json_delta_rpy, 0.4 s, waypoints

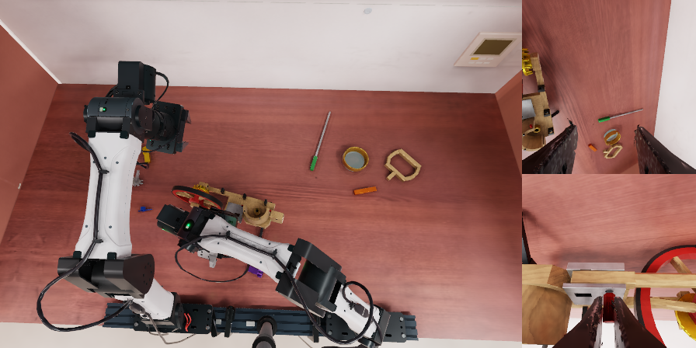R 259 126 94, 47 -18 -86, 25 97 -6, 9. L 406 213 299, 40 -23 -89, 88 -16 44, 43. Camera 47 17 934, 38 2 -93, 4 -100 -1

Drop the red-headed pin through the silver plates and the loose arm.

{"right": {"position": {"x": -0.1, "y": -0.7, "z": -2.5}, "rotation": {"roll": -0.4, "pitch": 0.1, "yaw": -0.1}, "grip": 0.00}, "left": {"position": {"x": 0.1, "y": -0.1, "z": -0.1}, "rotation": {"roll": 0.1, "pitch": 0.0, "yaw": 0.1}}}
